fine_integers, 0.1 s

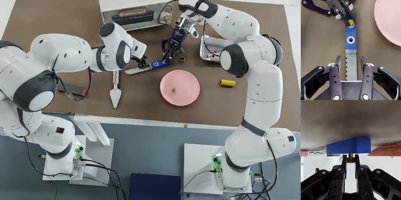R 459 -53 30, -76 44 -47, -51 -86 1, 15. L 419 45 60, 16 -42 -89, -94 -34 -1, 43. Camera -223 -1 1111, 38 1 -92, 7 -100 2
45926,-5262,3012,-24014,6696,14436,1541,41876,4549,6040,23101,-16318,5568,4338

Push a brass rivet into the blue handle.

45923,-5265,3026,-24014,6693,14440,2932,41873,4534,6051,23106,-16326,5575,4383
